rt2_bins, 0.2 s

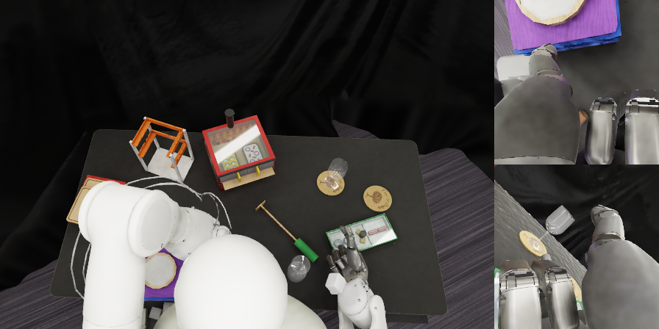R 390 -269 127, 89 37 26, -30 4 95, 79, tips -59 -53 202, -58 -144 199, -28 -76 99, -8 -78 92, 10 -84 81. L 311 141 91, 0 65 -76, 53 -64 -55, 95, tips -58 47 200, -61 161 198, -19 77 101, 2 79 94, 20 86 84. Camera 63 -15 1165, 46 2 -89, 4 -100 -1

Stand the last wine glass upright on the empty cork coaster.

0 97 131 118 186 137 138 36 128 128 128 128 128 128 128 128 128 128 128 128 128 128 128 128 128 128 128 128 129 0 128 128 128 128 128 128 128 128 128 128 128 128 128 128 128
